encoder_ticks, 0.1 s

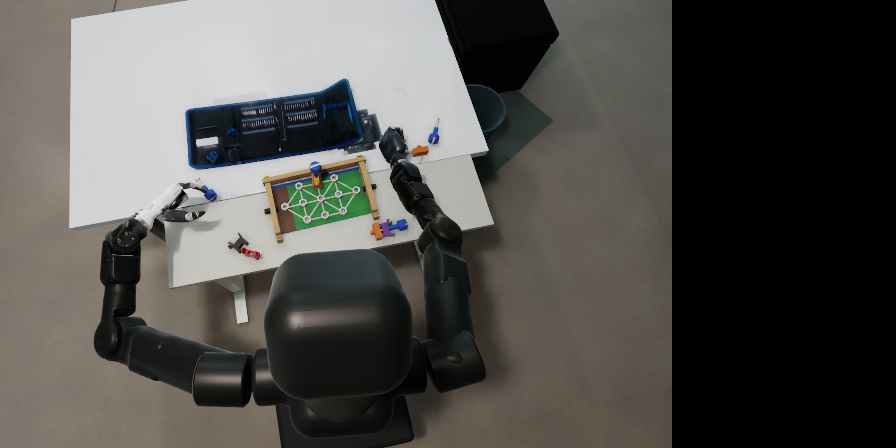R joints -55 -18 55 64 -86 10 -1, 665 -246 12, 50 -41 -76, 69 72 7, 45, tips -34 81 169, -36 146 180, -33 94 115, -52 95 113, -70 99 108. L joints -23 59 -11 15 -18 -7 -39, 441 331 152, -1 -87 -50, 99 -7 10, 51, tips 3 83 165, 5 153 179, 14 99 112, 32 102 111, 50 107 111. Camera 25 -5 1151, 31 -2 -95, -8 -100 -1
1419,1845,2674,2775,1070,2156,2035,45,-34,81,169,-36,146,180,-33,94,115,-52,95,113,-70,99,108,1789,2722,1919,2218,1844,1966,1606,51,3,83,165,5,153,179,14,99,112,32,102,111,50,107,111

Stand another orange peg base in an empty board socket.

1420,1841,2674,2765,1073,2154,2040,0,-34,81,169,-36,146,180,-33,94,115,-52,95,113,-70,99,108,1789,2722,1919,2218,1844,1966,1606,57,3,84,165,5,153,179,14,99,112,32,102,111,50,107,111
